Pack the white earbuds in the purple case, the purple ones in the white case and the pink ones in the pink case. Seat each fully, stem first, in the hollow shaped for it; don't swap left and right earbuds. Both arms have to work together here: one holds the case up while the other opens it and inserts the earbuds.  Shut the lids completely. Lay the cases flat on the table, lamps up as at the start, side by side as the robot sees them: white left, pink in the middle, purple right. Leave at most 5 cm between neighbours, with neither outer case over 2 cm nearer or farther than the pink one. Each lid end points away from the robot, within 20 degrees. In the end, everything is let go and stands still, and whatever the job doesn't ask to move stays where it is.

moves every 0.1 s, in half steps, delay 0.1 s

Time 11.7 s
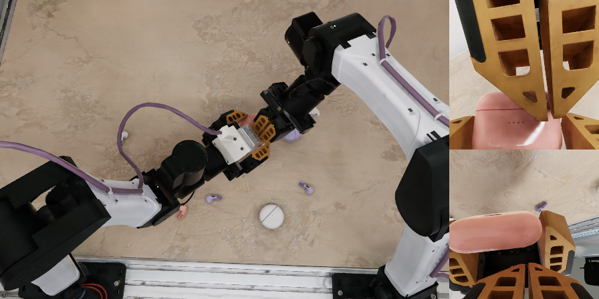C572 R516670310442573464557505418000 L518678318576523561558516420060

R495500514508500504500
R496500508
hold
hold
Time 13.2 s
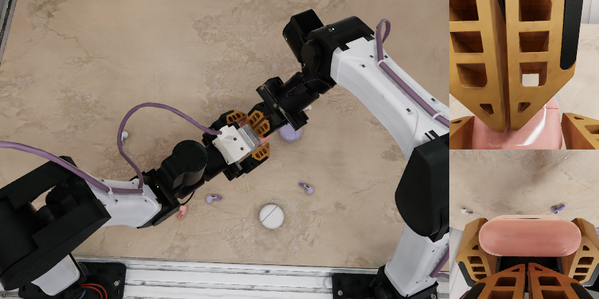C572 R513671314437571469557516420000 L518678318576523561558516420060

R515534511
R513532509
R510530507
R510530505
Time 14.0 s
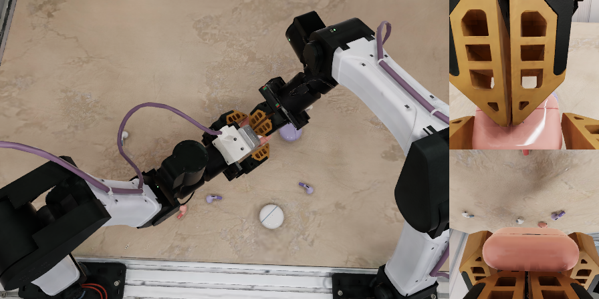C572 R514674315436570469557517420000 L518678318576524560558516420060

R516508503 L500494502
R518504503 L502490502
R518504503496500494500 L502490502
R520502505496500494500 L502490502
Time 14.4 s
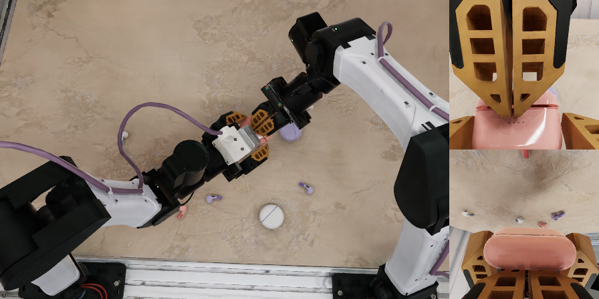C572 R515674316435569468557518420000 L517679318576525560558516420060

R523502509498500492500 L502490502
R525500513500500492500 L502490502
R523502515500500492500 L502490502
R523506517500500492500 L502490502
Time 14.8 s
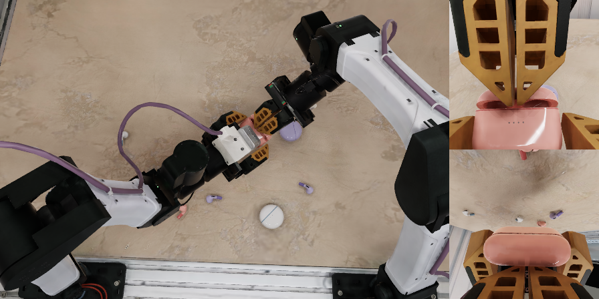C572 R517673316434568468557517420000 L517679318576525560558516420060

R521512517500500492500 L502490502
R521514513500500492500 L502492502
R517512509500498492500 L502492502
R512508505500498492500 L500496500
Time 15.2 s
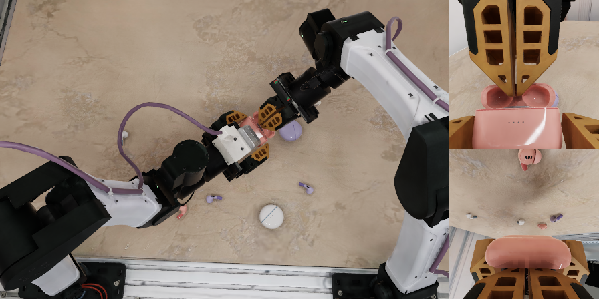C572 R519674318434568468556517419000 L518678318576524561559516421060

R508502504502498492500
R508500502502498492500 L498508500
R508500502502498492500 L498508500
R508500502502498492500 L498508500
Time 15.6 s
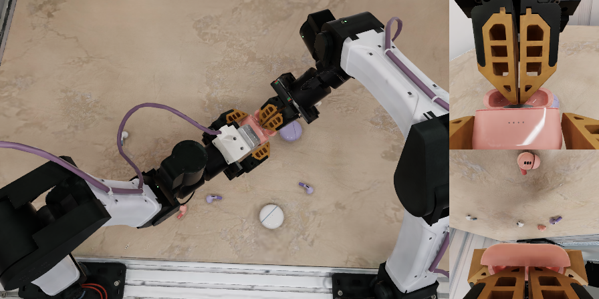C572 R519675319434568468557517419000 L518677318576522561559516421060

R506500502500498494500 L498508500
R506500500 L498508500
R504502496 L498508498
R502502496 L500508498
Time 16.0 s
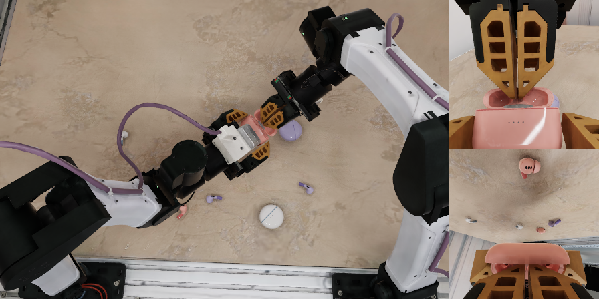C572 R520675319436570468558516420000 L518677318576522561559516421060

L500508498
L498508500
L498508500
L498508500
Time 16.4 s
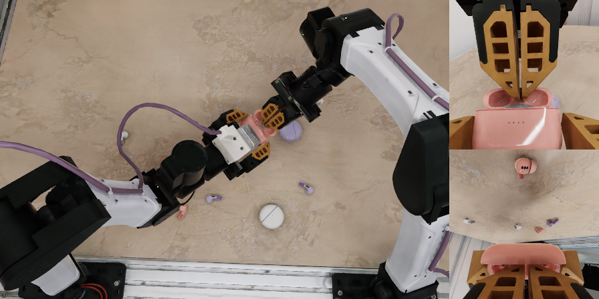C572 R520675319437570467558515420000 L518677318576522561559516421060

L500506498
L500506498
hold
hold
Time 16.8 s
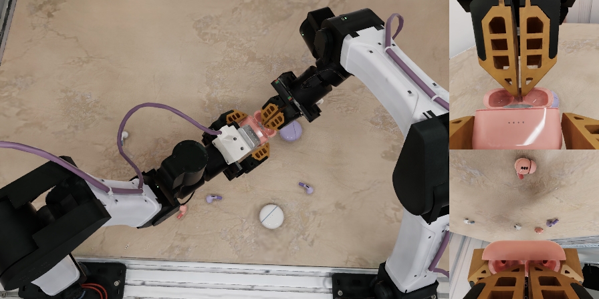C572 R520675319437570467558515420000 L518678318576523561559516421060

hold
R514484497498498498500 L485486475502518496500
R528468494496496496500 L467472450503538490500
R543460520507502490514 L432456430505548486500
R552462541517506483507 L411424425513552477500
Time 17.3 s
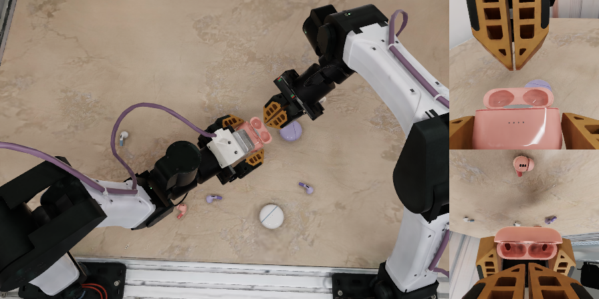C572 R522673319437570467558515420001 L514680315580526554553513416060

R522508527520504465535 L421392424522550469500
R488548503519498449529 L439382421530552466500
R453582479516494439523 L499390412532556468500
R426598468516490439506 L546402403531558474500
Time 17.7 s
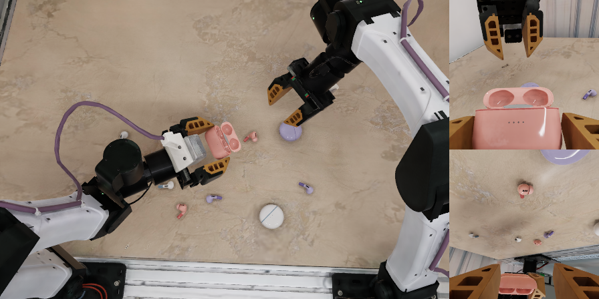C572 R526674323449581473560511421039 L500668308590513541540512409060

R437590480517494451500 L588420399527556478500
R460582498516500461500 L607420408527552478500
R489566513512506473500 L596424432525542479500
R507550520509508483500 L577438449521532483500
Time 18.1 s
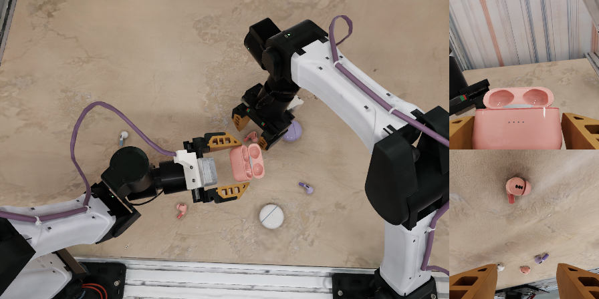C572 R514685316470591472569500428043 L513659294599503516515517403060

R509532518507508490500 L542454469515518487500
R505520512506506494500 L521464481513512489500
R503516510506506494500 L505474490512506491500
R503514510506506496500 L504478492510506491500
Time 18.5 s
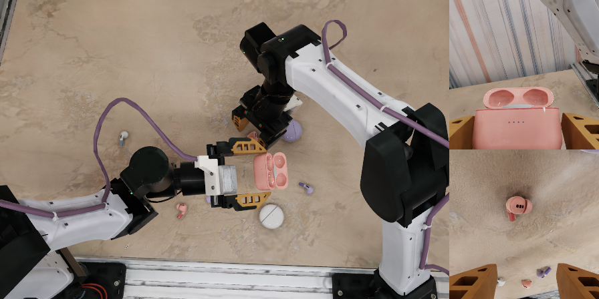C572 R514689317473593474568499427043 L520655290600499507507520402060

R503514510506506496500 L504478492510504491500
R502514508506506496500 L504478492510504491500
R502510506504504496500 L504480494510504493500
R500504506 L504484494508504496500
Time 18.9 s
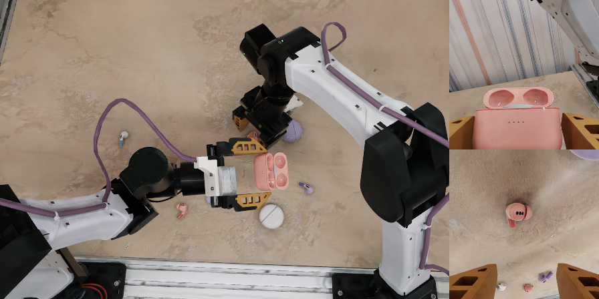C572 R515690317474593475567499426043 L520655290600498507507522403060

L502490496
hold
hold
hold
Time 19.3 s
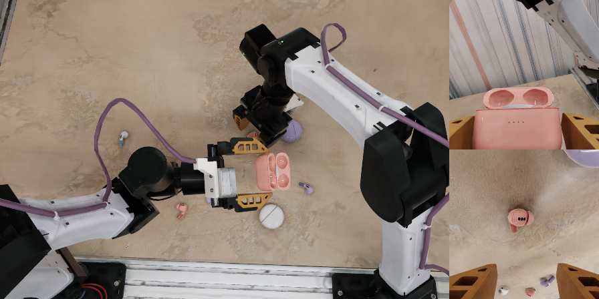C572 R515691318475594477566499425043 L520652289600495505506525403060

hold
R503514510502498502500
R505530522504498504500
R508546526502498504495
R513556525500498502495
R513552517500498500495
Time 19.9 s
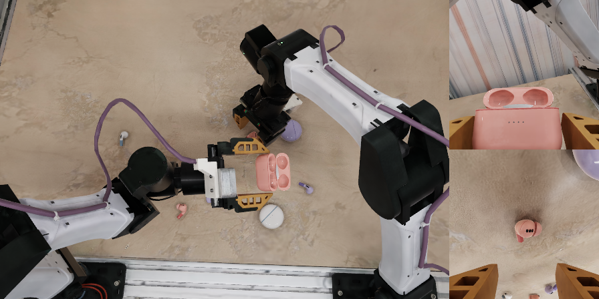C572 R515693320474594478566500425041 L520652289600495505506525403060

R508544506
R504532500
R504524500
R502516502
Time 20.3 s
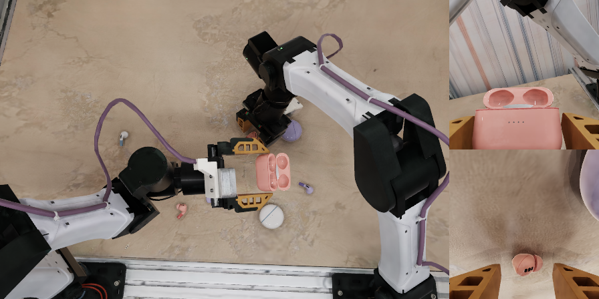C572 R517700321475594478565499424037 L520652289600495505506525403060

R502512502500494502500
R504510500498494500495
R504508500498494500495
R504506500498496500494
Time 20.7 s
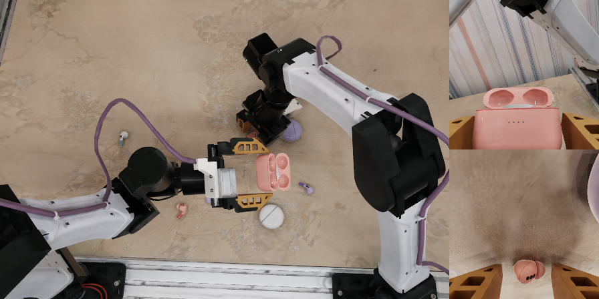C572 R516701322474594478565500424034 L520652289600495505506525403060

R502502502500496502494
R502502500500496502494
R504502500498498500494
R504502498498498500494
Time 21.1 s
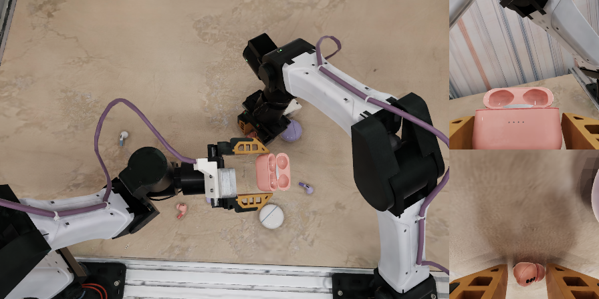C572 R516702322474594478566500425027 L520652289600495505506525403060

R504502496498500498494
R504496496496500498494
R504490494496500498495
R506478492496500498495
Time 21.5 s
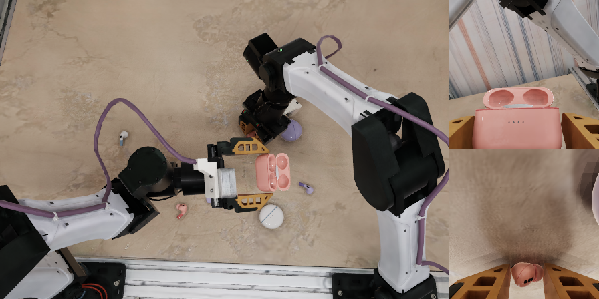C572 R517702322474594477567500426022 L520652289600495505506525403060

R506468492496502498507
R504452494
R502440498
R498434500
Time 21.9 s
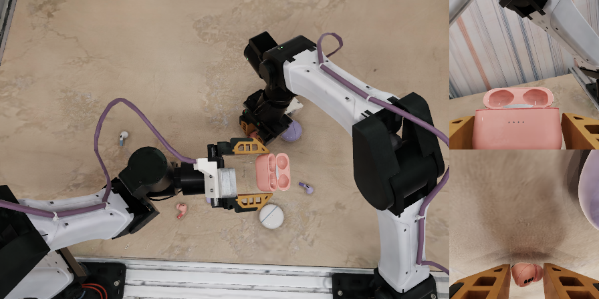C572 R517700321475594476567498426022 L520652289600495505506525403060

R498432502502502502500
R500444498
R502456494
R504464494
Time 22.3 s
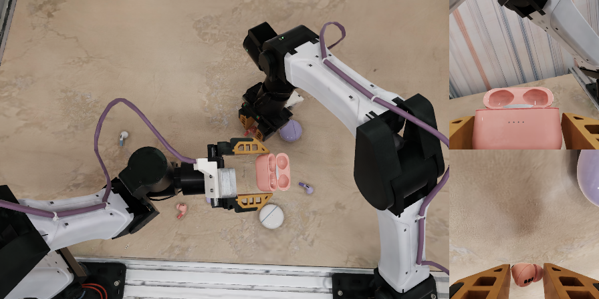C572 R517695322475594476567498426022 L520652289600495505506525403060

R502464496
R500464498
R500464498
R498464500
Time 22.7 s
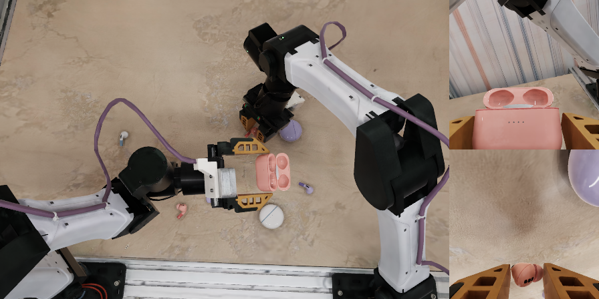C572 R517695321476594475567497426022 L520652289600495505506525403060

R498468502506500504500
R498478504
R500492502
hold
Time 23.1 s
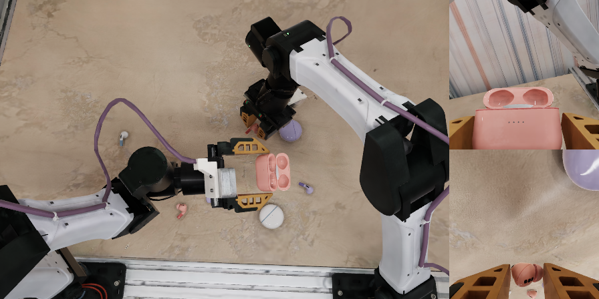C572 R517690322474594477567500426022 L520652289600495505506525403060

R500506500
R500506500
R500506500
R500506500
R500506500
R500506500
R500506500
R500506500
R500506500
R500506500
R500504500
R500504500
R500504500
R500504500
R529486512506496494500
R560466525513490487500
R593432547523490485500 L498494508502494496500
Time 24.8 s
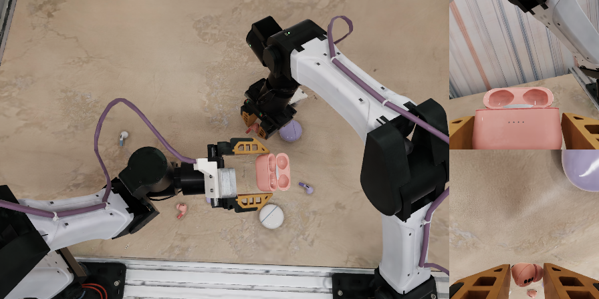C572 R518690322475594478567500426022 L520652289600495505506525403060

R612400566533488484500 L497486516504488494500
R623372575541488484500 L517482545509474489500
R627360575545486481500 L534478570513462483500
R626356569547486477500 L560478601517450479500
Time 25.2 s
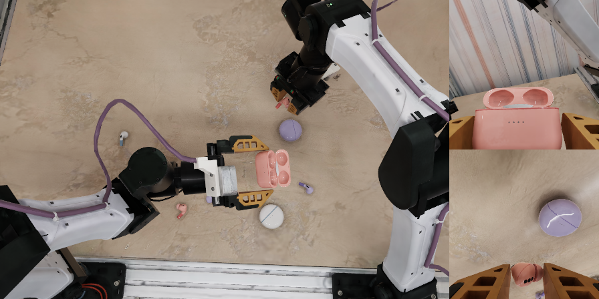C572 R535679335481598492568507427022 L521652291599494510511525404060

R626360565549486473500 L575482624519442479500
R622350557554492465500 L578480634519434477500
R619334551562498458500 L576476634521432475500
R585318515567500454500 L574476634519430475500
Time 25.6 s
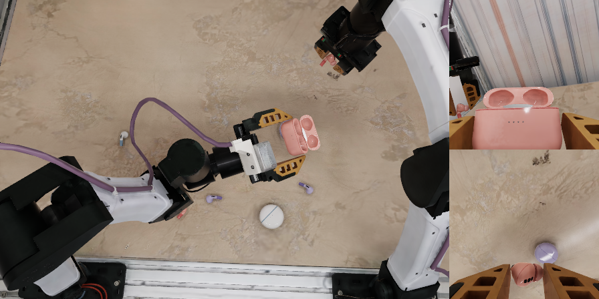C572 R554660347493598517570517431022 L535652307594487532535530411060

R559308483571500454500 L570482634515430475500
R530332466562498460500 L568484628511432475500
R508364465552498467500 L567488622509436475500
R499422490535498476500 L558494601507446480500
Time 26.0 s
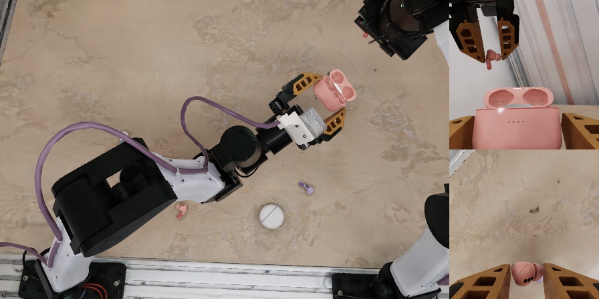C572 R563636344509590542572523435022 L548649324580475554559531426060

R500466508521500485500 L551502583505456484500
R503484518513500489500 L527518555502470492500
R501484518514500493500 L514532533498482500500
R495476524518500497500 L503544518496488506500
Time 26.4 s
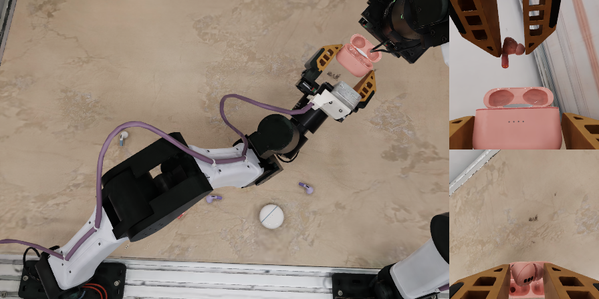C572 R564629341516585550575523438022 L557642337562461568578524442060

R494472530522500499500 L505544514496492508500
R485496523518500499500 L509544512496494508500
R477522513514500499500 L509542510496496506500
R472538502510498499500 L508538508496498506500
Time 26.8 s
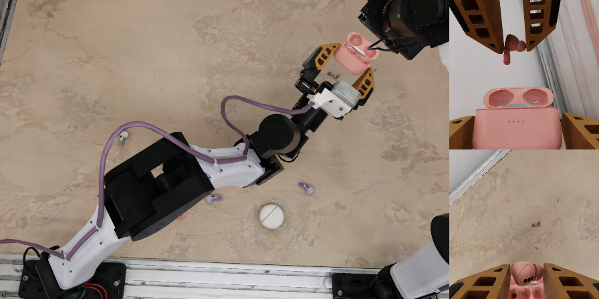C572 R564630343518584552575523438022 L557643338560462570580524445060

R470532498512498501500 L506524504
R476510501516500503500 L504506500
R480498505518502503500 L502494500
R486484509518504505500 L502494498
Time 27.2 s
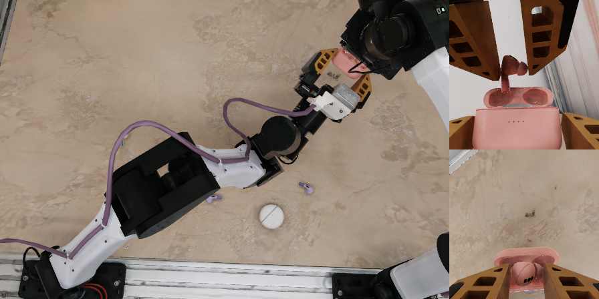C572 R560641341518585549577518439022 L557648339561465571579526445060

R488478509518504505500
R493474510516504505500
R492472506514504503500
R492474506514504503500
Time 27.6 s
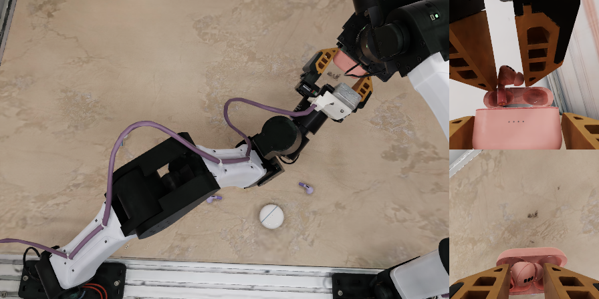C572 R560642341518584550577520439022 L558647339561464571580525445060

R492474506514504503500
R494476504512502503500
R498482504508502504500
R500492502
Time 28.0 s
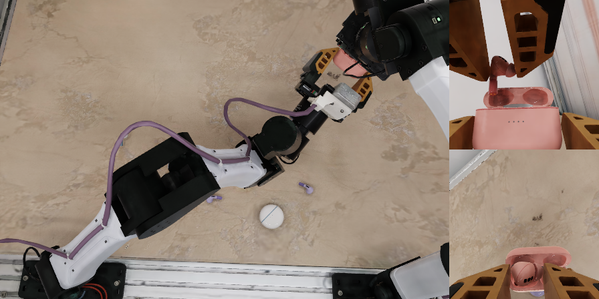C572 R559639342518582554576524440022 L558647339561464571580525445060

hold
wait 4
R500506502
R500508504
R498514502
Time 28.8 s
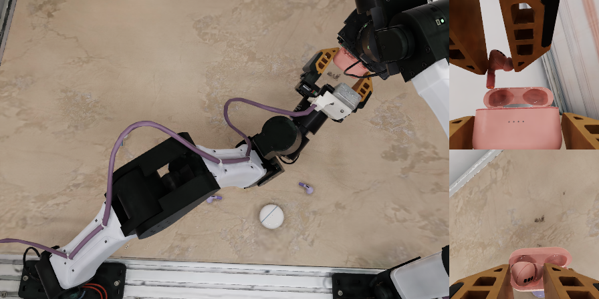C572 R559638342517581555576525440022 L558647339561464571580525445060

R496518500
R496524496
R494520494
R494512494
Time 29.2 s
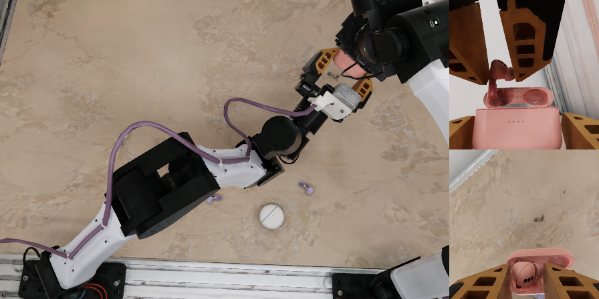C572 R558641342517582555576524439022 L558647339561464571580525445060

R496502496
R500496498
R502496496
R502498496
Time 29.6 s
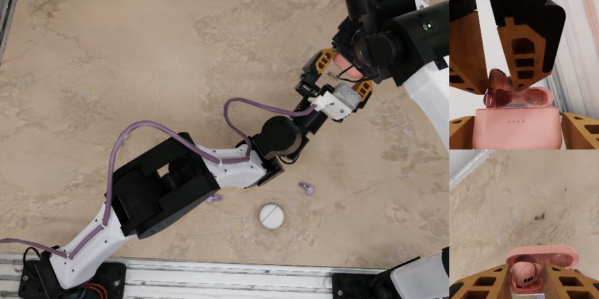C572 R558642342517582555576525440022 L558647339561464571580525445060

R502500496
hold
hold
hold
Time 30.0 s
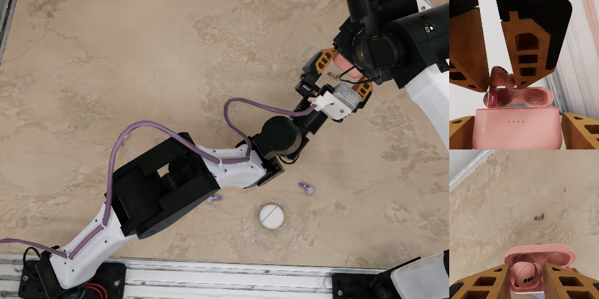C572 R558641341517582555576525440022 L558647339561464571580525445060

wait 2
R496502500
R494504498
R494506498
R494508498
R494508498
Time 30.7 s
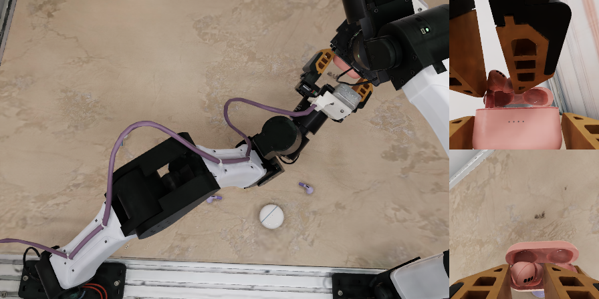C572 R557642341517582555576525440022 L558647339561464571580525445060

R494508498
R492506498
R494506498
R494506498
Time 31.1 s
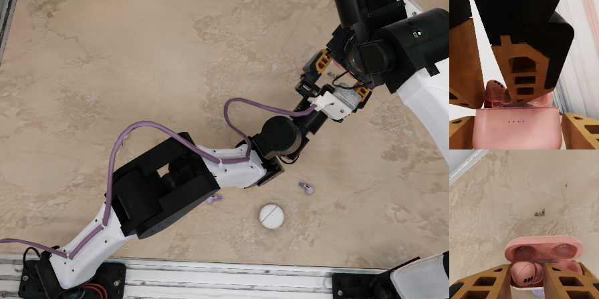C572 R556644341517582555576524440022 L558647339561464571580525445060

R494512496
R494510496
R494510496
R494510494
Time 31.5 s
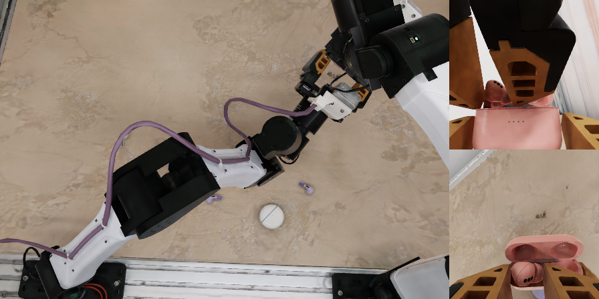C572 R556644341518580557575525440022 L558647339560464571580525445060

R494510494
R494510494
R494510494
R494510494
R494510496
R494508496
R494508496
R496508496
R496508496
R496508496
R496508496
R498508496
R498506496
R498508496
R498506496
R496506498
R496506498
R496504498
R496504498
R496504498
R496504498
R496504498
R496504498498498500514
R498504500498498500507
